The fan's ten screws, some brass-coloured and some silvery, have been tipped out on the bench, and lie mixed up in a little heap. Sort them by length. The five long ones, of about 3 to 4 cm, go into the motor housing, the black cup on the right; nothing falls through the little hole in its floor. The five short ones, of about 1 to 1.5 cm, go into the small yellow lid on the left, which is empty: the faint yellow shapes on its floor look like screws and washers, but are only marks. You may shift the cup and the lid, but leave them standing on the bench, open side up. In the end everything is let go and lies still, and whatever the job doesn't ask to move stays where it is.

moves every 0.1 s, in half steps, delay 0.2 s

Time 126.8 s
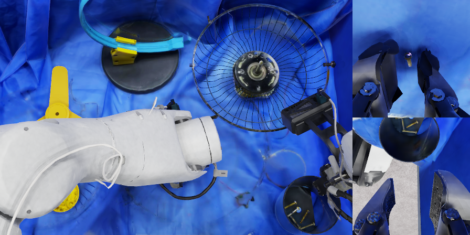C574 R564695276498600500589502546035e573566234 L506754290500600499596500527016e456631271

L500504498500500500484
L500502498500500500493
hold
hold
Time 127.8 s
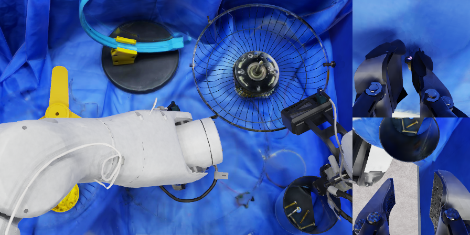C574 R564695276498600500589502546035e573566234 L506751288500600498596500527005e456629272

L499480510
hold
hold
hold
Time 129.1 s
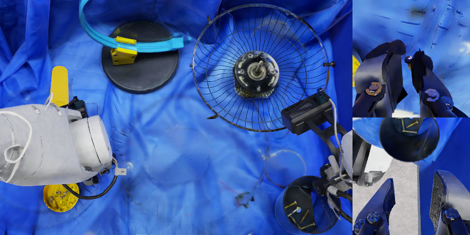C574 R564695276498600500589502546035e573566234 L458748290499600503595500532005e434612271

L467498476e481492494
L495498495
hold
hold
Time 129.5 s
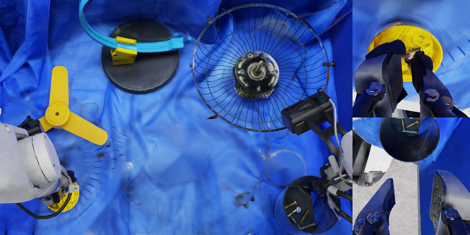C574 R564695276498600500589502546035e573566234 L443749281500600499593500537005e425609269

hold
L500510502
L500520502
L500516500500500500514
L502508500500500500509
L502502502500500500506
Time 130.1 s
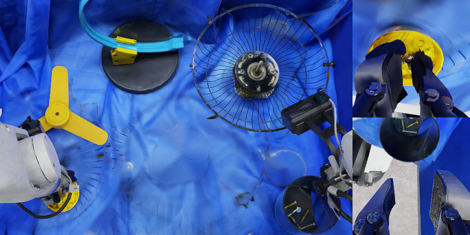C574 R564695276498600500589502546035e573566234 L443750281501600499593500537006e425610269

hold
hold
hold
L500464498500500500512
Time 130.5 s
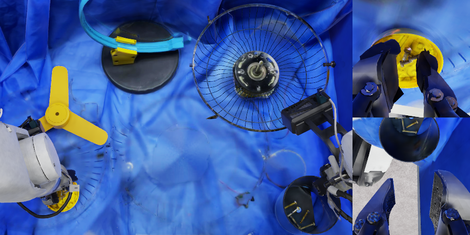C574 R564695276498600500589502546035e573566234 L443751282501600499593500537014e425610269

L500428498500500500512
L500400504500500500517
L498392502500500500511
L498432504502498500506
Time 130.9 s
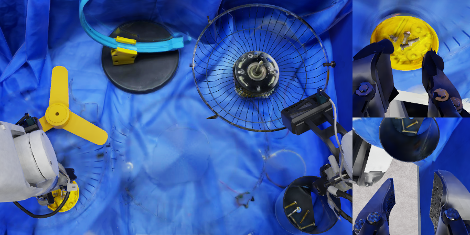C574 R564695276498600500589502546035e573566234 L443742281501600499593500537026e424604267

L498476504
hold
hold
hold
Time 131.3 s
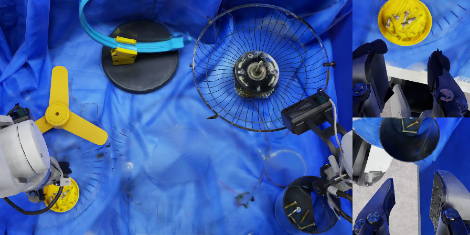C574 R564695276498600500589502546035e573566234 L443731282501600500593499537035e423593262

hold
hold
hold
hold
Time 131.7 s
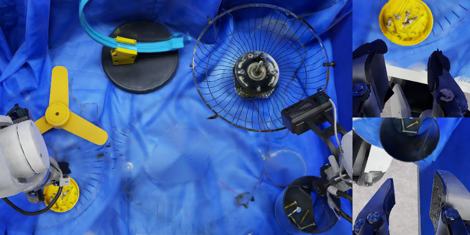C574 R564695276498600500589502546035e573566234 L443731282501600499593500537035e423593262

hold
hold
hold
hold
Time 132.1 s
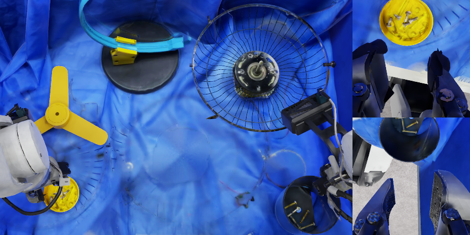C574 R564695276498600500589502546035e573566234 L443731282501600499593500537035e423593262

hold
hold
hold
hold
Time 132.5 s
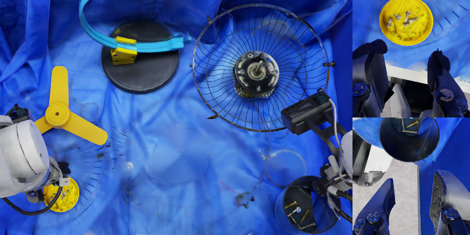C574 R564695276498600500589502546035e573566234 L443731282501600499593500537035e423593262

done
